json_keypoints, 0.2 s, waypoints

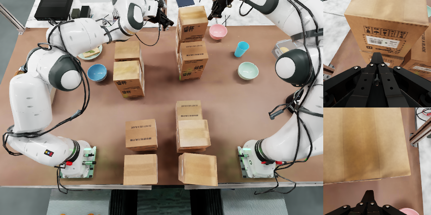R 727 -257 329, 11 32 -94, 99 3 13, 0. L 700 -31 319, 27 -72 -64, -95 -31 -4, 1. Camera -96 15 1025, 36 1 -93, 0 -100 -1
{"right": {"points": [714.0, -295.6, 442.1, 717.5, -257.4, 328.0, 737.3, -256.7, 330.6]}, "left": {"points": [667.5, 55.1, 396.4, 689.8, -34.4, 318.9, 709.3, -28.0, 319.8]}}

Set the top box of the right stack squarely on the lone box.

{"right": {"points": [712.9, -295.8, 442.4, 715.9, -257.9, 328.1, 735.7, -257.3, 330.6]}, "left": {"points": [666.5, 55.8, 397.7, 688.5, -32.7, 319.1, 707.5, -26.6, 320.0]}}
